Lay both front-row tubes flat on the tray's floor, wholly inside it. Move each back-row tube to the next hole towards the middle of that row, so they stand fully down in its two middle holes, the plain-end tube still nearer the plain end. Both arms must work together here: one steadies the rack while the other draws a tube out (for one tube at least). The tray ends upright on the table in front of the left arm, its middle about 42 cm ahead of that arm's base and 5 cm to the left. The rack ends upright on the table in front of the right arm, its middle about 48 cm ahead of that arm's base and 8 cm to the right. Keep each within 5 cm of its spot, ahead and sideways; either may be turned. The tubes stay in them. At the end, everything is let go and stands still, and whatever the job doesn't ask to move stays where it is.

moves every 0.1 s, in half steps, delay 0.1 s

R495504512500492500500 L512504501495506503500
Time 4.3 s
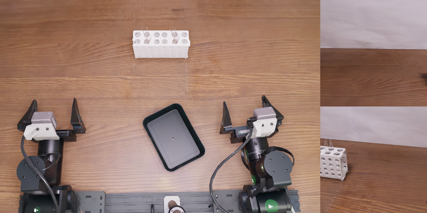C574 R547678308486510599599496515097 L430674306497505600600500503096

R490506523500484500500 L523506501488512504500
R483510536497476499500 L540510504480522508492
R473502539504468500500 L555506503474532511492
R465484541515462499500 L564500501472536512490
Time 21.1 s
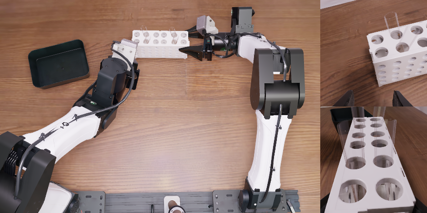C574 R510707363402516508508501600052 L472694346515550585596513476036

L551470525521508505500
L542466525520504503500
L533466524519502502500
L527470522517502502500
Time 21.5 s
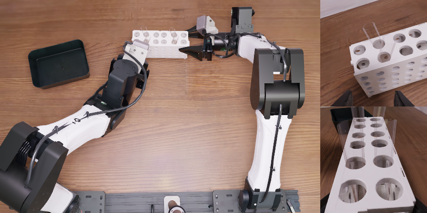C574 R510707363402516508508501600052 L479694347518546587595516472036

L525474518515502503500
L525476518514502502500
L528476519514504502500
L527476518514504502500
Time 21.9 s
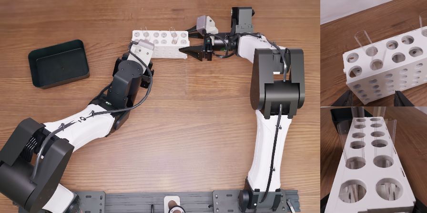C574 R510707363402516508508501600052 L481694348518544588594519471036

L524476517513502503500
L519474515512502501500
L515474515511500499500
L510476515509500500500
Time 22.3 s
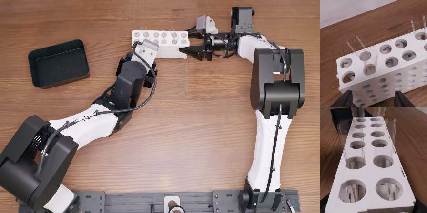C574 R510707363402516508508501600052 L483693348519542589593520471036

L510478515509500500500
L509480513509500500500
L507484510506500499500
L505490506
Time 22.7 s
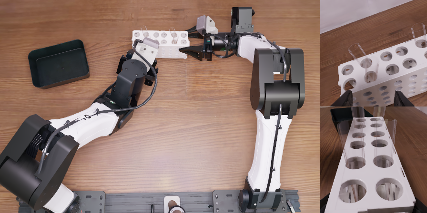C574 R510707363402516508508501600052 L484691350519539590594521471036

L504494503
hold
hold
hold
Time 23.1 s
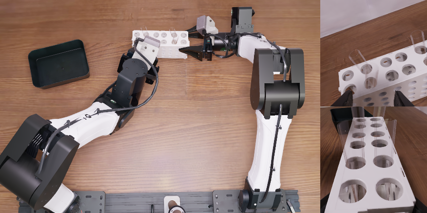C574 R510707363402516508508501600052 L484690350519538590594521471036

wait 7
L497512513500500500500
L497520524504500498500
L500524543
L502518555505502497500
L504502561507502496500
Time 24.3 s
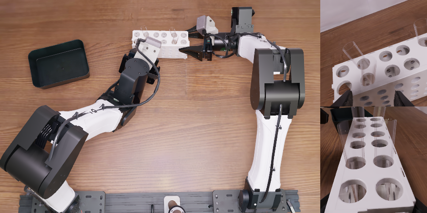C574 R510707363402516508508501600052 L484697354518540590593522472036

L509496556509502495500
L509494534507504496500
L505494518505504497500
L500492509
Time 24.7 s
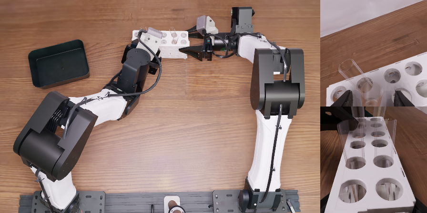C574 R510707363402516508508501600052 L486697360518538591594522472036

L499492507
L497492508501500497492
L497494506501500497492
L497494506502500499484
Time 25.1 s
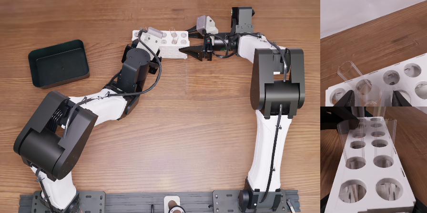C574 R510707363402516508508501600052 L486697361519537591594521472029

L499498503500500500484
L501498502500502500486
L500498500500502500489
L500500500500500500490
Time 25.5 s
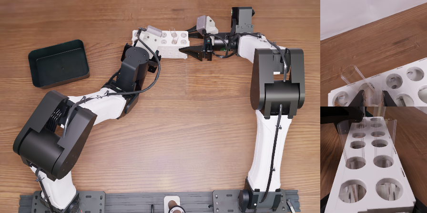C574 R510707363402516508508501600052 L486696362519537591594521472015

L502500499500500500494
L502500499500500500494
L504486498501500497494
L504472500500500496490
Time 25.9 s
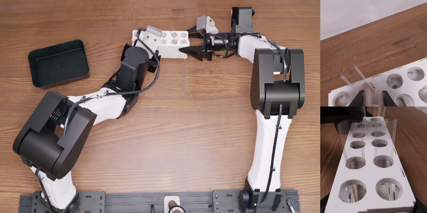C574 R510707363402516508508501600052 L485696362519537591594521472015

L504446498500500487490
L504420498499500480490
L499392498500500470490
L496380500500500466490
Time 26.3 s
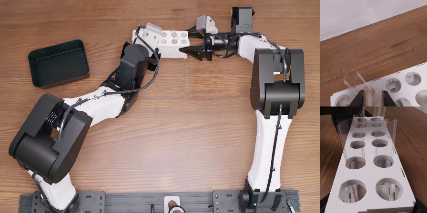C574 R510707363402516508508501600052 L486689362522536591594516471015

L492384497499498471490
L490390494495498478490
L476410492487504493490
L458428488478510505490
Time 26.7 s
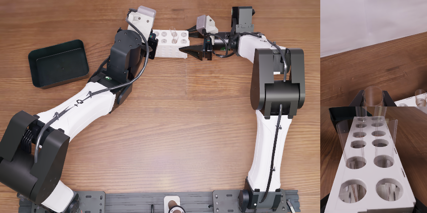C574 R510707363402517508509501600052 L486671363526532591596505471014

L442474483467516519490
L438514476459522530490
L442544467454528537490
L445554463453532540490
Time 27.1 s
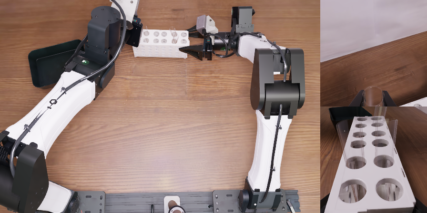C574 R510707363402517508509501600052 L475667365527546584593509465014

L447548462455534539490
L445546463455534539490
L445558463453534540490
L444570461449534540490
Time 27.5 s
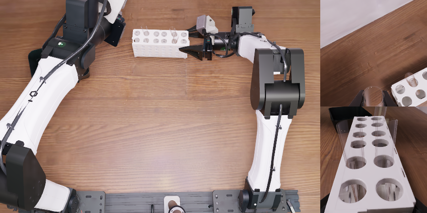C574 R510707363402517508509501600052 L465668364527564572585519451014

L444576457447532541490
L443570455448532538490
L439566453450532537490
L437564452450532537490
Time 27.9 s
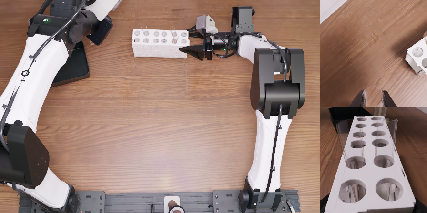C574 R510707363402517508509501600052 L455676363521581555574523437014

L436564450450532537490
L436564450449532540490
L433566449449530540490
L429564449449530540490
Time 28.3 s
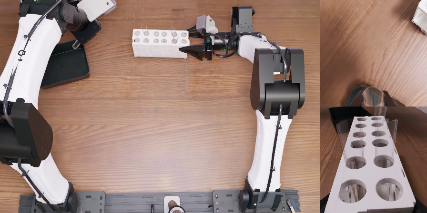C574 R510707363402517508509501600052 L446683362512592536560522423014

L425564446449528540490
L423562447448528543490
L423560447448528543490
L423556447447528541490
